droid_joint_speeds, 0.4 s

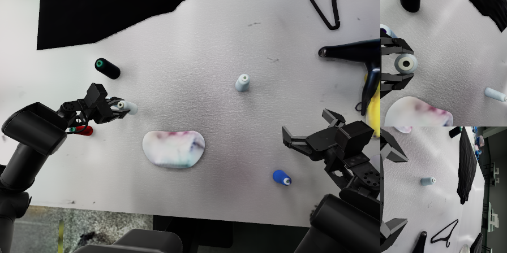R joints 21 -22 -41 -134 -5 55 59, 361 -419 232, 75 33 -57, 40 -92 -1, 107. L joints -23 48 -33 -121 22 71 -33, 421 179 116, 27 -41 -87, -82 -57 1, 41. Camera 296 -200 792, 7 16 -98, 1 -99 -16

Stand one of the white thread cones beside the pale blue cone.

[0.00, 0.00, 0.00, 0.00, 0.00, 0.00, 0.00, 0.00, -0.32, -0.19, -0.36, 0.66, -0.11, -0.41, -0.06, 1.00]
